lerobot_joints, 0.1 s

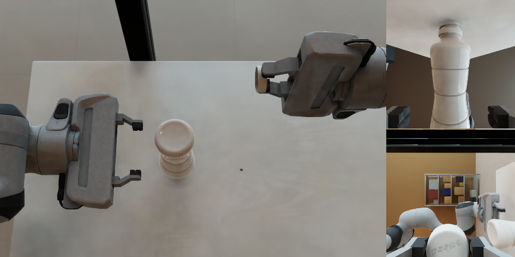R joints -27 18 21 -136 80 92 -17, 458 -91 286, -1 100 -1, 0 -1 -100, 37. L joints 16 41 -5 -132 -78 92 37, 405 115 115, 1 -100 -1, 100 1 0, 77. Camera 143 14 915, 35 0 -94, 0 -100 0
{"right_j1.pos": -27.2, "right_j2.pos": 18.3, "right_j3.pos": 20.9, "right_j4.pos": -135.7, "right_j5.pos": 80.3, "right_j6.pos": 92.4, "right_j7.pos": -17.3, "right_grip.pos": 47, "left_j1.pos": 15.9, "left_j2.pos": 41.2, "left_j3.pos": -5.3, "left_j4.pos": -131.8, "left_j5.pos": -77.8, "left_j6.pos": 92.0, "left_j7.pos": 37.3, "left_grip.pos": 98}

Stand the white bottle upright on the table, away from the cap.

{"right_j1.pos": -27.2, "right_j2.pos": 18.3, "right_j3.pos": 20.9, "right_j4.pos": -135.7, "right_j5.pos": 80.3, "right_j6.pos": 92.4, "right_j7.pos": -17.3, "right_grip.pos": 1, "left_j1.pos": 14.1, "left_j2.pos": 41.1, "left_j3.pos": -7.0, "left_j4.pos": -132.5, "left_j5.pos": -80.8, "left_j6.pos": 93.7, "left_j7.pos": 37.6, "left_grip.pos": 100}
